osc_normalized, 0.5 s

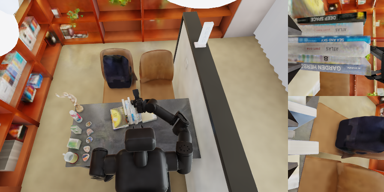R 555 36 236, 66 16 -74, 23 -97 -1, 60. L 357 37 107, 97 20 -12, 20 -98 0, 50. Camera -109 -29 1480, 49 0 -87, -5 -100 -2

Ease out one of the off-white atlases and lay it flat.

[-0.008, -0.001, 0.000, 0.000, 0.000, 0.000, -0.12, -0.004, 0.004, -0.008, -0.002, 0.002, 0.003, 0.06]
